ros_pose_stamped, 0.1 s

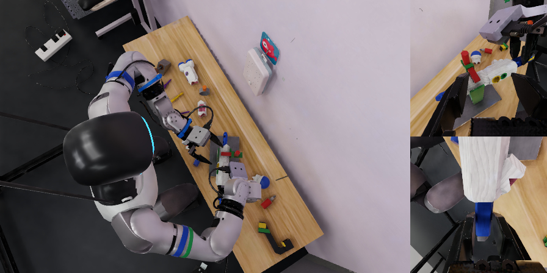R 227 -103 108, -34 15 -93, 87 -32 -37, 22. L 237 20 162, 59 -70 -41, -76 -64 0, 60. Camera 148 -161 1067, 8 26 -96, 95 -30 0
right_pose: {position: {x: 0.2274, y: -0.1031, z: 0.1079}, orientation: {x: -0.807, y: -0.560, z: 0.101, w: 0.160}}
right_gripper: {position: 0.0220}
left_pose: {position: {x: 0.2367, y: 0.0200, z: 0.1625}, orientation: {x: 0.761, y: -0.353, z: 0.494, w: 0.229}}
left_gripper: {position: 0.0600}

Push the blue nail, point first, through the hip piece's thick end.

right_pose: {position: {x: 0.2330, y: -0.0917, z: 0.1091}, orientation: {x: -0.803, y: -0.565, z: 0.096, w: 0.164}}
right_gripper: {position: 0.0000}
left_pose: {position: {x: 0.2365, y: 0.0197, z: 0.1625}, orientation: {x: 0.761, y: -0.353, z: 0.494, w: 0.230}}
left_gripper: {position: 0.0605}
